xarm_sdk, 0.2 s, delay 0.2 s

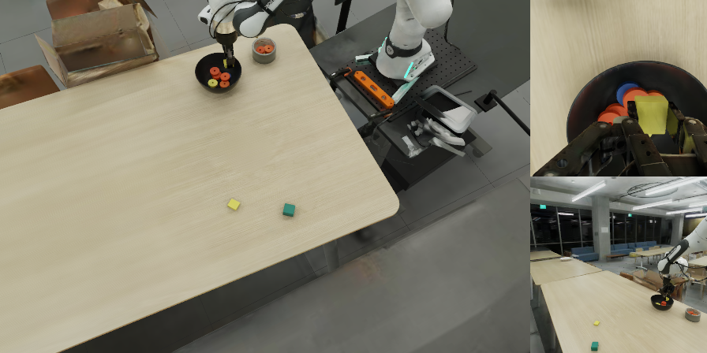R 548 -292 102, 0 1 -100, 32 95 1, 27. Camera 1014 682 1303, -25 -38 -89, -85 53 0
arm.set_servo_cartesian([547.6, -291.6, 102.2, 179.2, 0.0, 161.2])
arm.set_gripper_position(277)

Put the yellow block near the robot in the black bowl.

arm.set_servo_cartesian([549.1, -294.6, 99.0, 179.7, -0.2, 161.2])
arm.set_gripper_position(4)
